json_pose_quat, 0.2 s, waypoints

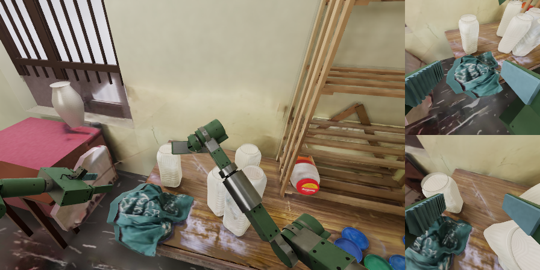R 770 39 304, 74 6 -67, 7 -100 -1, 86. L 589 351 308, 64 -45 -62, -58 -82 1, 86. Base. Camera 133 1 806, 83 0 -56, 0 -100 -1
{"right": {"position": [0.770, 0.039, 0.304], "rotation": [0.019, -0.913, -0.027, -0.408], "gripper": 0.086}, "left": {"position": [0.589, 0.351, 0.308], "rotation": [0.134, 0.858, -0.271, 0.414], "gripper": 0.086}, "base": [0.000, 0.000, 0.000]}

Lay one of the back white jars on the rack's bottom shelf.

{"right": {"rotation": [0.020, -0.912, -0.027, -0.408]}, "left": {"position": [0.589, 0.350, 0.308], "rotation": [0.135, 0.859, -0.271, 0.414]}, "base": [0.009, 0.005, 0.009]}
